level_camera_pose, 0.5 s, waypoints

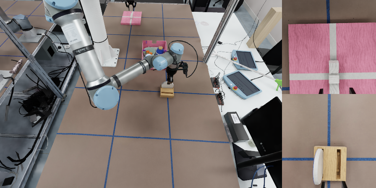R 210 846 694, 0 100 2, -5 2 -100, 33. L -121 889 1882, -1 100 -1, -100 -1 5, 49. Camera 1004, 0 83 56, 100 0 0
R553711424500600502495502400033 L470722720499600499400499505049

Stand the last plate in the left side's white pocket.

R555726433499600495492495400033
